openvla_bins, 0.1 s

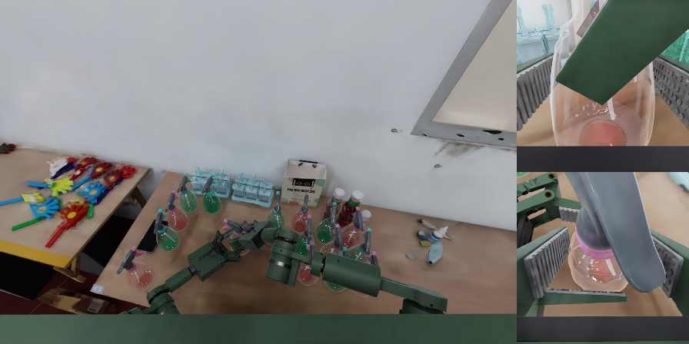R -77 242 862, -44 23 87, 70 -52 49, 62. L -61 253 883, 72 -35 60, 68 53 -51, 72. Base. Camera 926, 0 -69 -73

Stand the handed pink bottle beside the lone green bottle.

128 128 128 128 128 128 170 128 128 128 128 128 128 196 128 128 128
